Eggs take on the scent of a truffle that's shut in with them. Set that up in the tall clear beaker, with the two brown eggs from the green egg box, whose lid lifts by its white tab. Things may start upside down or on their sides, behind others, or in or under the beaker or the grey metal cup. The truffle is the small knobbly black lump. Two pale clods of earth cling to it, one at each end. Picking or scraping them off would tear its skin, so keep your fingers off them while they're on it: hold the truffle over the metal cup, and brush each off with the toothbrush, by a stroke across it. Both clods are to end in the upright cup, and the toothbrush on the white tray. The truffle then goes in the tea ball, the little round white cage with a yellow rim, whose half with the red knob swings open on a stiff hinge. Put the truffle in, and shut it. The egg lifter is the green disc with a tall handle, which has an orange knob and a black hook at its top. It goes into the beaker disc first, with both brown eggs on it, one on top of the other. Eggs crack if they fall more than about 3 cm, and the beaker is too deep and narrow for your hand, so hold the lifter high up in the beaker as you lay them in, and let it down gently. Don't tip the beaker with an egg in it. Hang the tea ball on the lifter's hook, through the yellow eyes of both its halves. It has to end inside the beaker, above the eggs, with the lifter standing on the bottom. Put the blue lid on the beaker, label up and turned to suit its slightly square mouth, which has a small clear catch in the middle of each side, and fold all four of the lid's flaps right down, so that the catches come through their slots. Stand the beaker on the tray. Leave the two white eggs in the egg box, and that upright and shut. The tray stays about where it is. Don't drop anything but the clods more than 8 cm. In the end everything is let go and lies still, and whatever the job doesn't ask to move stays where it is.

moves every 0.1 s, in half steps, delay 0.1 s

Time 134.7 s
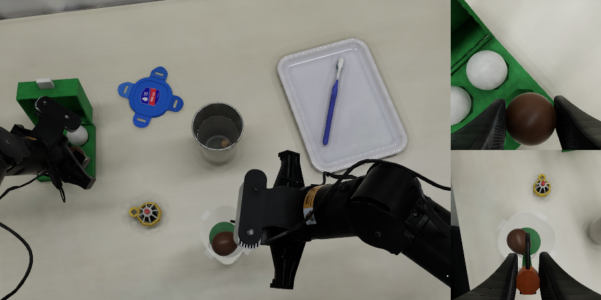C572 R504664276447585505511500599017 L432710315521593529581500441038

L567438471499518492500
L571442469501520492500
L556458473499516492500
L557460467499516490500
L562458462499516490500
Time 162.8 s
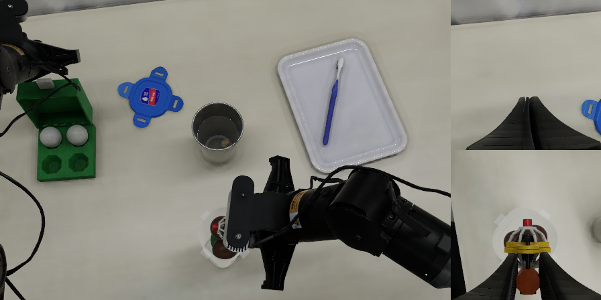C572 R502669276450587505510500599017 L420685352495582557600500508000

R488522498499502494500 L497556522
R484528498499500492500 L497576524
R482530498499500492500 L500564500494500499500
R482528500499500492500 L503544480492500499500
R482528502501500494500 L504518456492500499500
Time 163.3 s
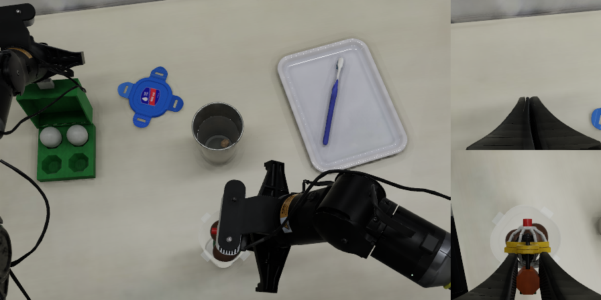C572 R502673275455589504511501599017 L419693355495582557600500509000

R483528504501500496500 L506498442492502499500
R483526504500502498500 L508486424490502499500
R485528504500502498500 L510490413488502498500
R486532502 L510502398484500498500
R488532502 L511514390480500497500
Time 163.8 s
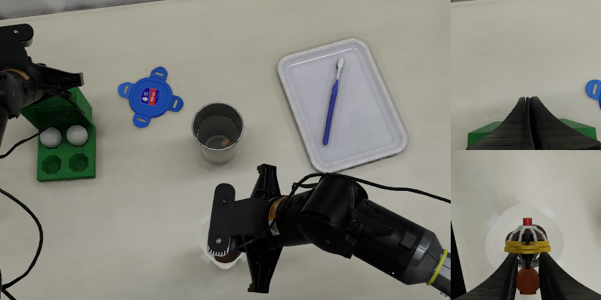C572 R500678275458591504511501599017 L421690341495584553600500508000

R488530502500500498500 L511528386476500497500
R488528502 L509538386476500497500
R490526503 L509554390476502497500
R490526501 L508564396478502497500
R490524501 L508576410478500497500
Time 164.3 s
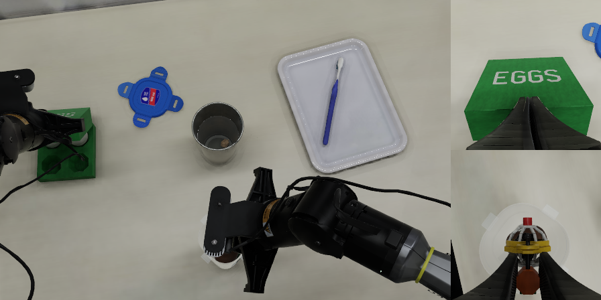C572 R500682275459591504511501599017 L422694322496589544600500508000

R490524501 L507588422478500497500
R490522501 L506584444482498498500
R490522501 L505572460486500498500
R490522501 L504564472488500498500
R490524501 L503560476488500498500
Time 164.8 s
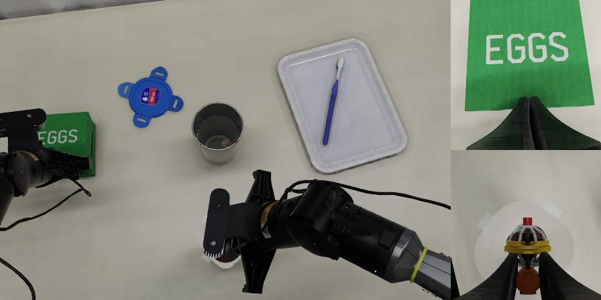C572 R499685275459591504512501599017 L423707310496593536600501508000

R490518501 L503546480490500497500
R490514499 L504532484492500497500
R490510499 L504520486494500497500
R492508499 L504518488494498497500
R492508499 L504518486492498497500
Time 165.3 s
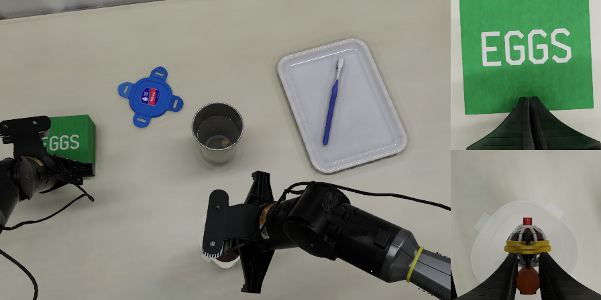C572 R499687275460591504512501599017 L423711309497594534600501508000

R492508499 L504518486492500497500
R492506499 L504498482494500499500
R494504499 L503480478494500499500
R496502497 L503454474494500499500
L501428476
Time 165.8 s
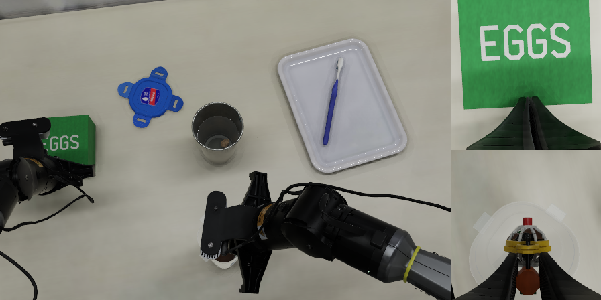C572 R498687275459591505511500599017 L423711307498595532600500508000

L500422482
L499426490
L509452521500516502517
L520474549498530500517
L541494584500554500540
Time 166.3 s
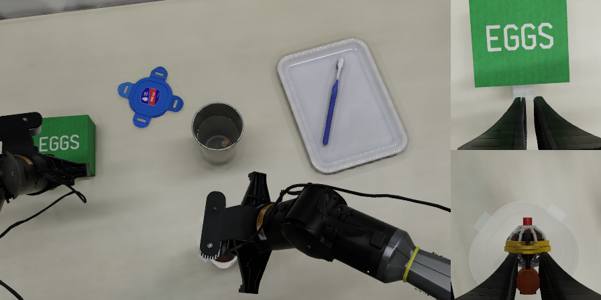C572 R498687275459591505511500599017 L425700306499595531600499505011

L559508603499570496530
L574518609503580494540
L580522608505582493531
L585526600509582491540
L588526595514584490529
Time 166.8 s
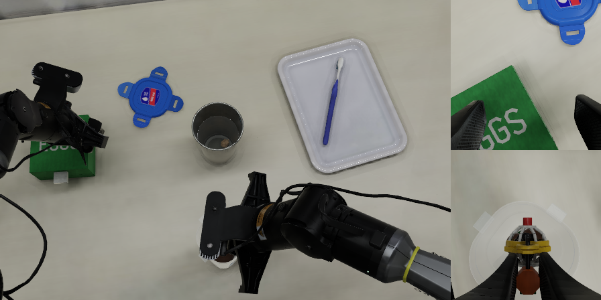C572 R498687275459591505511500599017 L436704328516595528591497458078

L589528587518582486514
L590528579522582487500
L580524561522570487500
L570518546520560489500
L547504527513538492500
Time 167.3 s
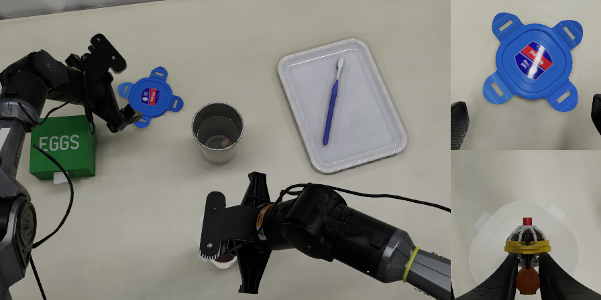C572 R498687275459591505511500599017 L452714346539588526554500416099

L527494512507520495500
L514486502503508496500
L510484499
L510486499
L508486499
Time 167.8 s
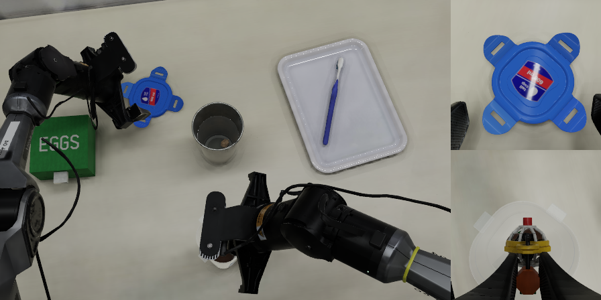C572 R498687275459591505511500599017 L454715347543587525548502412099

L506488499
L506490501
L504494501
L502494500
hold
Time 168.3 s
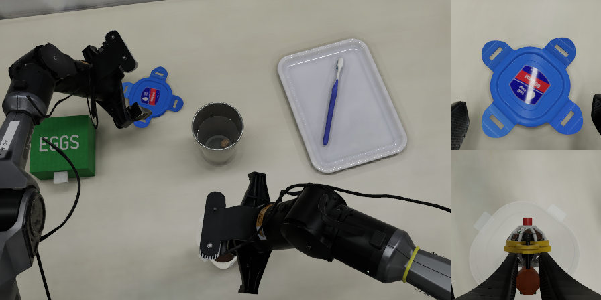C572 R498687275459591505511500599017 L455714347544587524547501412099

hold
hold
R502502500500500500514 L513518506
R502500500500500500510 L525538509
R502500502500500500505 L530550514
L530560514
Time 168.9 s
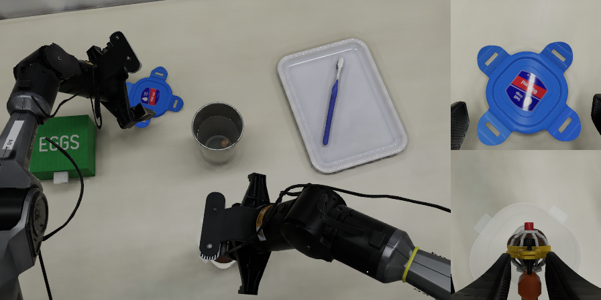C572 R498688275459591504511501599027 L458716347544586523546500411099

R510482501 L522554517
R518464500 L516544518
R524446499 L508530515
R528434502 L501518510
R537432497512510504500 L497512508
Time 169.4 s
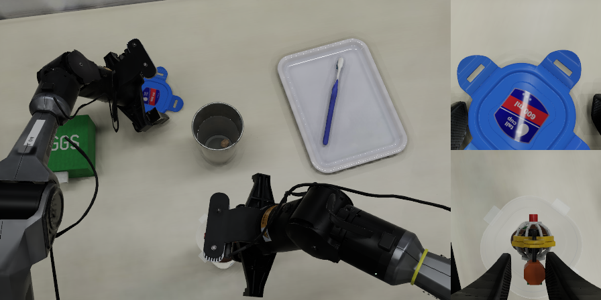C572 R500684274460591503510502599027 L462723349545587522545500411099

R544434490519518509500 L497510508
R561440480528530520523 L497510508
R576450472532538529523 L497510508
R574456472530538544540 L495506505500498500494
R568458477529534556530 L494500501500500500494
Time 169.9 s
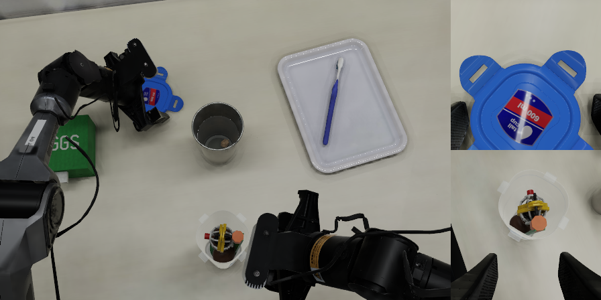C572 R514673267451584524529489595061 L462724350544587523546500411097

R554464475519526565538 L496498499500500500488
R546468474513518568524 L496498499500500500488
R532472476506510561511 L496498499500500500488
R521476479503504553500 L496498499500500500488
R510478489503500535500 L496498499500500500494
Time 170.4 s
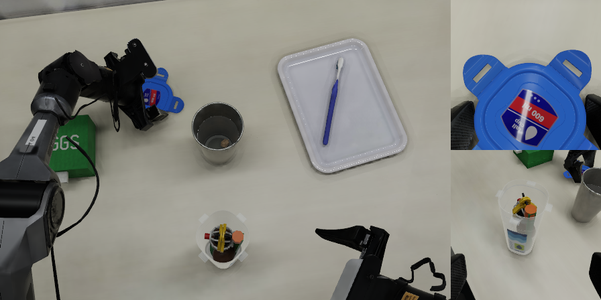C572 R524669261427557538544498590099 L462724350544587523546500411087

R503482496503500521500 L498498500500500500494
R498482502505500511500 L498470498500500500494
R496484501503500508500 L498444498500500500504
R498486502503498506500 L492404485
R498488502503498505500 L483376474500502502500
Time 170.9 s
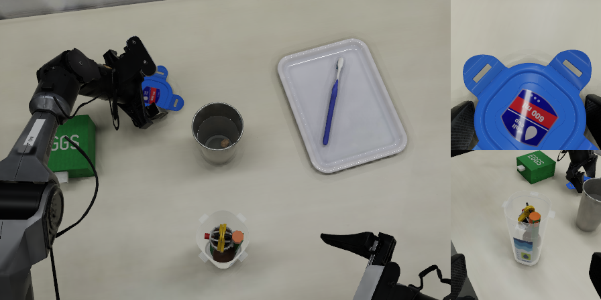C572 R524669260423551538545501589099 L462720350545586524546501411087

R498490502 L480364455499504504500
R498494500 L480370437497504506500
R500494502 L495386419495504507500
R500496500 L508396408493504507500
L528412399493506509500
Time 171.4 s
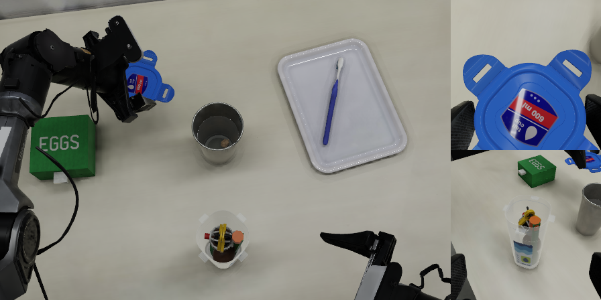C572 R524668260422550538544500590099 L461693341544586525544504410087

L547422393493508509500
L564440386493512509500
L572454383495514507500
L577470379495516505500
L579480378495518503500
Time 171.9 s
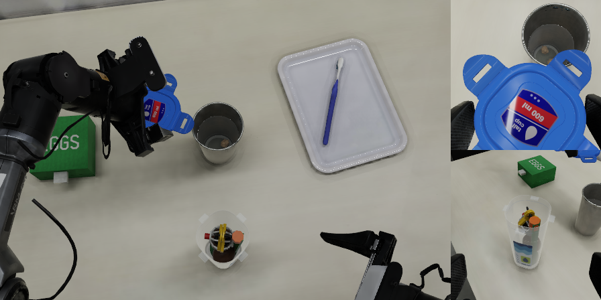C572 R524668260422550538544500590099 L474677318542589519536503407087

L577488375496522501500
L575492379498522500500
L569498378500524498500
L563500377501526496500
L553506378499528494500
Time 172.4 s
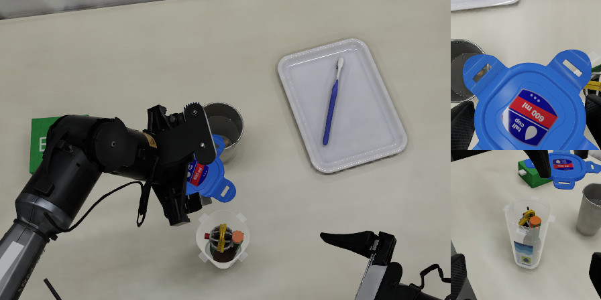C572 R524667260422550538544501590099 L490675292545589509518501402087

L545508379499530492500
L530526411499522494500
L518544442501514496500
L507536475502506498500
L503520490
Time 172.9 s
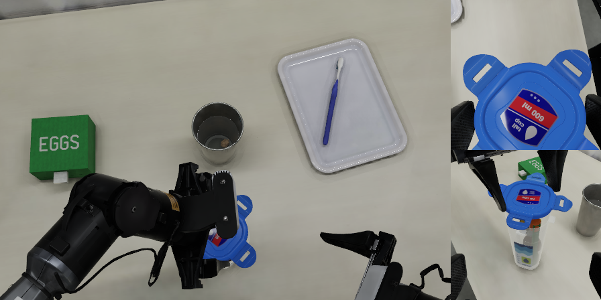C572 R524667260422549538544501590099 L496680274549587501504499400087

L502504498
hold
hold
hold
hold
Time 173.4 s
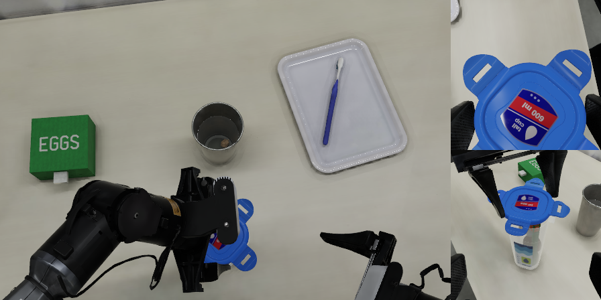C572 R524667260422549538544501590099 L496680274549587502504500400087

hold
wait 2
L503504505500504498500
L507508507500508498500
L507508507500506498500
L503510506
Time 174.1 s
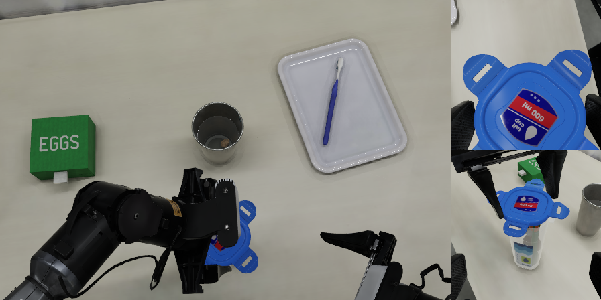C572 R524667260422550538544501590099 L497681274550586501501501400087

L501506508
L499510508
L499516508
L499522506
L497526506
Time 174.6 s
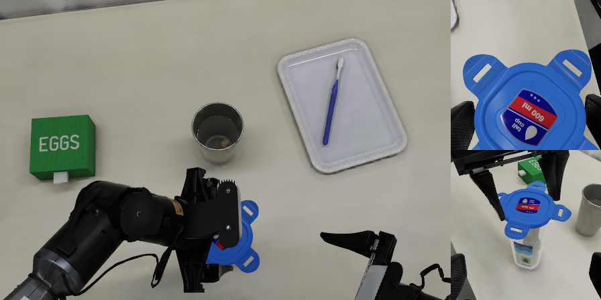C572 R524667260422550538544501590099 L498682274551586501499502400087

L497520504
L497514504
L497510504
L497510504
L497510504
L497508504
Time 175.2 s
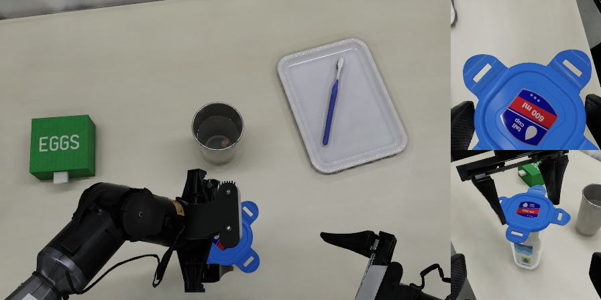C572 R524667260422550538544501590099 L498683274551586501500502400087

L497506504
L498506502
L498506502
R501504510495510493500 L498506502500500502514
R501508520490520486500 L498506502500500502513
R501512536483534477500 L498504502500500502509
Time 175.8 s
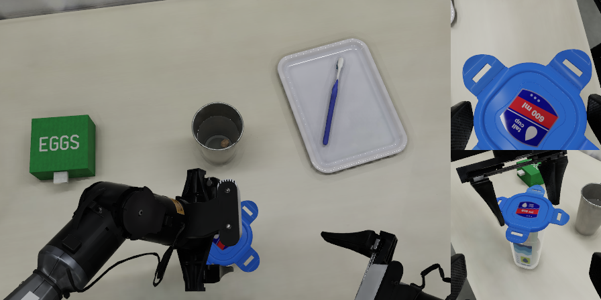C572 R524667261424552540547502588099 L498685275551586500500500400098

R502518545480544471500 L498496500
R505518541482544471500 L490482499
R507516537485542476500 L484470500
R507512523492526483500 L478458499
R505510511497514490500 L478448497
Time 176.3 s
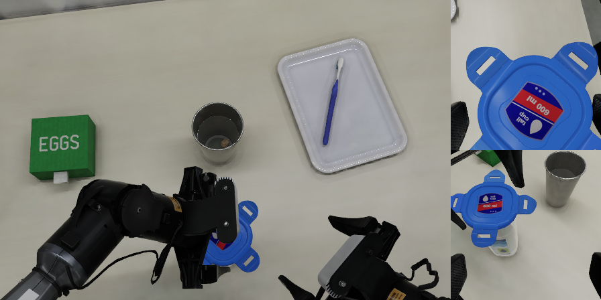C572 R525668268445567550568502573099 L496684276550587501501501400099

R501508504499504494500 L487452492502490500500
R500506502 L494456487502476500500
R500506502 L500460484504456501500
R500506500 L503462480504444499500
R500506500 L504470486507434493500
